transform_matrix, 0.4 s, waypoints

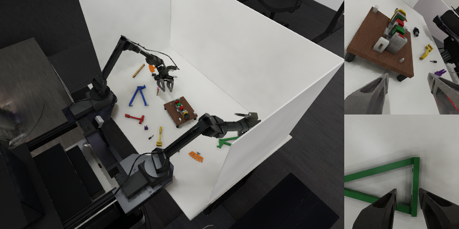R 532 -431 62, 17 17 -97, 73 -68 1, 29. L 371 121 94, -34 -89 -32, -82 11 56, 55. Camera -222 -696 1231, 36 46 -81, 79 -61 0
right matrix: 0.657 0.734 0.173 0.532 0.714 -0.679 0.169 -0.431 0.242 0.013 -0.970 0.062; gripper: 0.029
left matrix: 0.456 -0.824 -0.336 0.371 -0.452 0.111 -0.885 0.121 0.767 0.555 -0.322 0.094; gripper: 0.055

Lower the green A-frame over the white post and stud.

right matrix: 0.676 0.711 0.194 0.535 0.692 -0.702 0.167 -0.449 0.255 0.021 -0.967 0.059
left matrix: 0.454 -0.825 -0.335 0.371 -0.453 0.110 -0.885 0.121 0.767 0.554 -0.324 0.095
